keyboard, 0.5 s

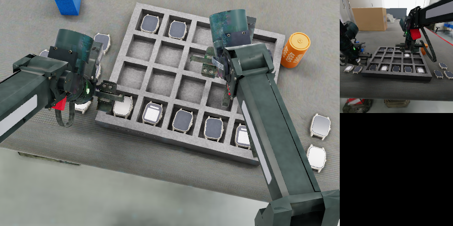R 132 742 384, 12 89 45, -97 0 24, 41. L -167 753 324, 9 95 29, -97 1 24, 50. Camera 803, 0 94 35, 100 0 0

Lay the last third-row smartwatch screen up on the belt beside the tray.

R> a1 f7 w2 x1 L> a1
